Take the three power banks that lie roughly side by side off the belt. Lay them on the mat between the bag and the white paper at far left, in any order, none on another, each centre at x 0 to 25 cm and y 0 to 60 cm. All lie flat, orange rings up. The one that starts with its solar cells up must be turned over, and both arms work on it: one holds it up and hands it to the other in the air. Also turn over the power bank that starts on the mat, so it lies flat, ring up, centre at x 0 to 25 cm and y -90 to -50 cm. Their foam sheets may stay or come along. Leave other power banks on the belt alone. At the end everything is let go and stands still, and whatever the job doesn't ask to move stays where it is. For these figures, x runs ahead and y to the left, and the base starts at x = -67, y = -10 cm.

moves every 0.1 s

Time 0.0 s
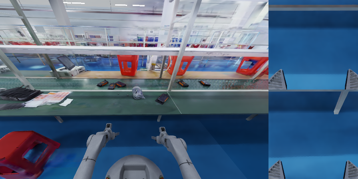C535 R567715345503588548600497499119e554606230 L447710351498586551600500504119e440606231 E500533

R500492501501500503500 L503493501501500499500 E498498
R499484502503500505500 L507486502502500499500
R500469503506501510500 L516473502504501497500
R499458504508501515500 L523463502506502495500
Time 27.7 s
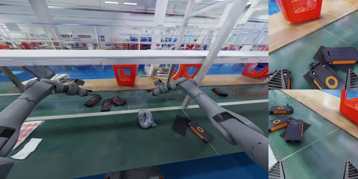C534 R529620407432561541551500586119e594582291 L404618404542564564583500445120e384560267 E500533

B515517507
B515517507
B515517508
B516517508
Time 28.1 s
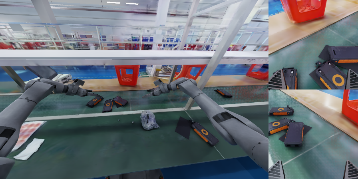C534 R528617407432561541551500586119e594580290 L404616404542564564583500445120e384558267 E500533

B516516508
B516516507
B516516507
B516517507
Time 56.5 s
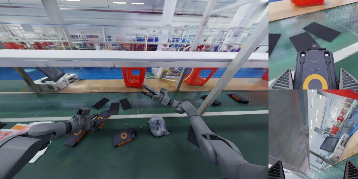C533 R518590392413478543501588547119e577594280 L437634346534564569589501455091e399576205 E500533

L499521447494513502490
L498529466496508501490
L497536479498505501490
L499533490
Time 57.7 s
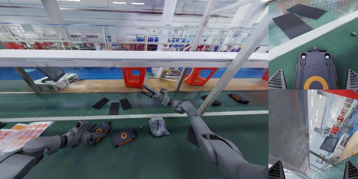C533 R518590392413478543501588547119e577594280 L437650334541567562584500445119e397569199 E500533

L499502498
L498503498
L499502498
L499502499
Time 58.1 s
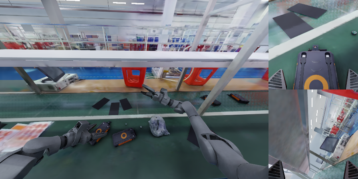C533 R518590392413478543501588547119e577594280 L436651334540567562584500445119e397569199 E500533

hold
hold
hold
L499493498
L498487497
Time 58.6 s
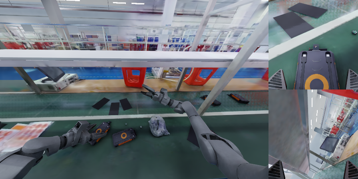C533 R518590392413478543501588547119e577594280 L436650333539568562584501446120e397568198 E500533

L497472494
L497462490
L498459488
L498460487
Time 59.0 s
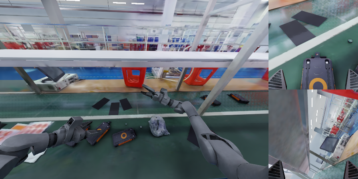C533 R518590392413478543501588547119e577594280 L433635330539568563584501446120e397564194 E500533

L500470490
L501480492
L502490496
L502496498
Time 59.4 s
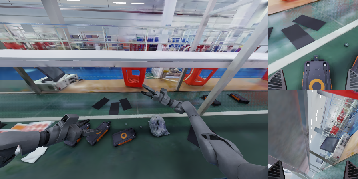C533 R518590392413478543501588547119e577594280 L432628328539568562584501446120e397561192 E500533

L503498499
L503498499
L502498499
L502498499
L501498500
hold
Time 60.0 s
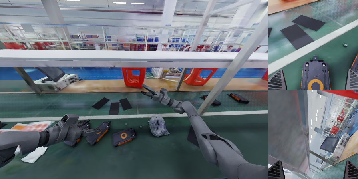C533 R518590392413478543501588547119e577594280 L433628328540568562584500446120e397561192 E500533

hold
hold
hold
hold
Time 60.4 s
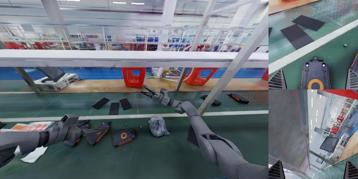C533 R518590392413478543501588547119e577594280 L433628328540568562584500446120e397561192 E500533

hold
hold
hold
hold
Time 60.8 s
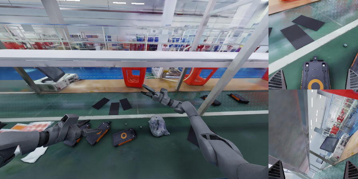C533 R518590392413478543501588547119e577594280 L433628328540568562584500446120e397561192 E500533

hold
hold
hold
hold
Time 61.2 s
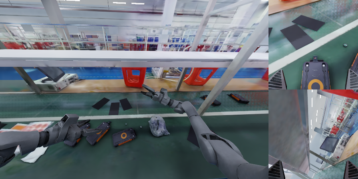C533 R518590392413478543501588547119e577594280 L433628328540568562584500446120e397561192 E500533

done
